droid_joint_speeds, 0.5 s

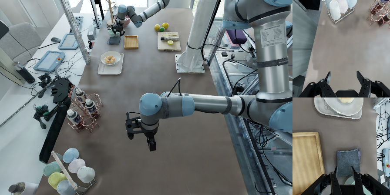R joints 54 -53 64 -58 111 -36, 731 -355 66, 30 -1 -95, 95 -5 30, 50. L joints -97 -76 -107 -81 -132 -4, 374 866 276, 0 6 -100, 23 -97 -6, 88. Camera 381 1129 1006, 1 -58 -81, -100 -3 0

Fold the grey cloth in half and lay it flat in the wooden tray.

[-0.06, 0.01, -0.13, 0.13, -0.06, 0.10, 0.43, 0.00, 0.00, 0.00, 0.00, 0.00, 0.00, 0.00]
